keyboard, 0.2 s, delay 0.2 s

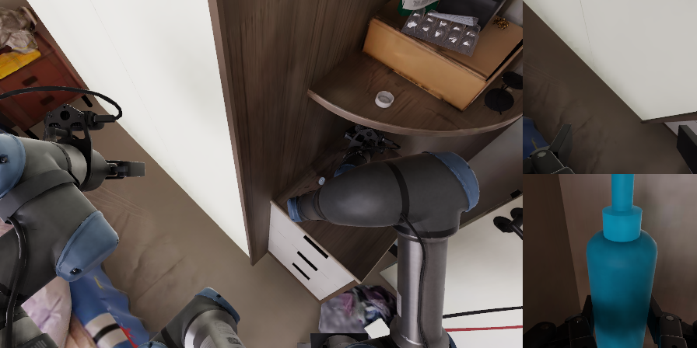R 369 878 628, 45 35 82, 88 0 -48, 45. L -300 570 305, 2 89 46, 100 -2 1, 88. Camera 985, 0 89 46, 100 0 0

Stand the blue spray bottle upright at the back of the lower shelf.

R> a2 s4 z23
